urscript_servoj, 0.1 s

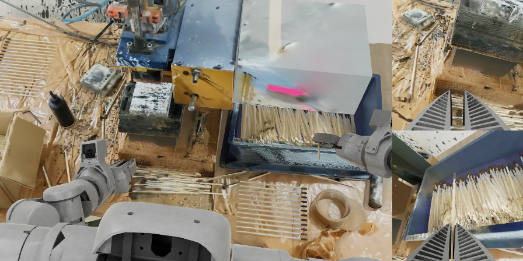R joints -77 -51 12 -100 92 -61 -4, 534 -270 159, 57 52 -64, 6 -80 -60, 5. L joints 103 14 -5 -142 -53 57 32, 437 193 105, 72 -12 -69, 8 -96 25, 18. Camera -172 -56 1147, 57 7 -82, 12 -99 0
servoj([-1.3488, -0.8860, 0.2031, -1.7489, 1.6128, -1.0667, -0.0723]) # right
rq_move(245) # right
servoj([1.7912, 0.2420, -0.0894, -2.4715, -0.9222, 0.9875, 0.5548]) # left
rq_move(216) # left

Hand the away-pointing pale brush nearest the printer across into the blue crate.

servoj([-1.1953, -0.9754, 0.0626, -1.6630, 1.5288, -1.0731, 0.0066]) # right
rq_move(254) # right
servoj([1.7894, 0.2469, -0.0960, -2.4479, -0.8927, 0.9738, 0.5688]) # left
rq_move(213) # left
